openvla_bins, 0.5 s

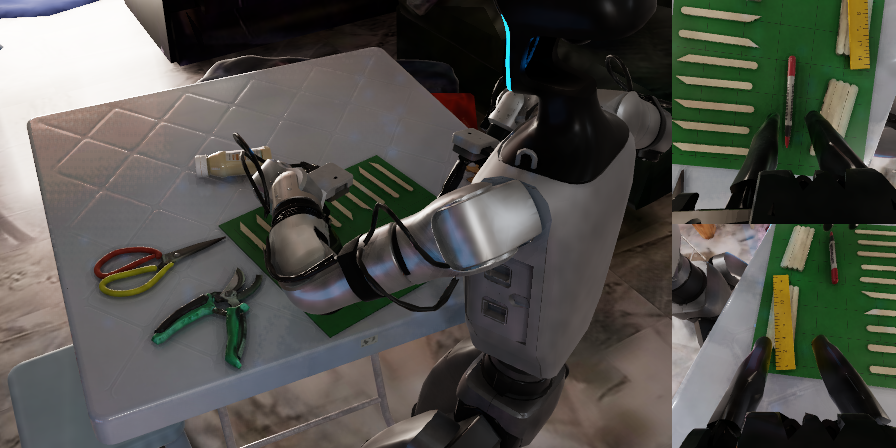R 190 -29 1112, -49 86 11, -68 -46 57, 41. L -16 28 1054, 34 47 82, 69 46 -55, 26. Camera 746, 0 -76 -65

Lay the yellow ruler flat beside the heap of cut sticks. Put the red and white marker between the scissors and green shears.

131 130 127 129 123 123 144 130 128 129 125 132 134 92
